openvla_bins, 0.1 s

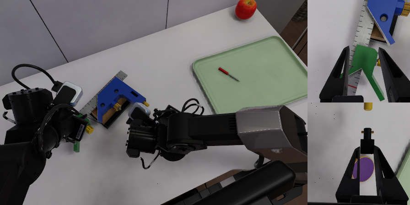R 24 40 649, -9 -29 95, 55 -81 -19, 17. L -202 28 587, 10 -25 96, 91 42 2, 38. Camera 687, 0 -41 -91

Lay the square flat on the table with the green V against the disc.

127 128 127 128 128 128 3 124 125 131 128 141 133 108
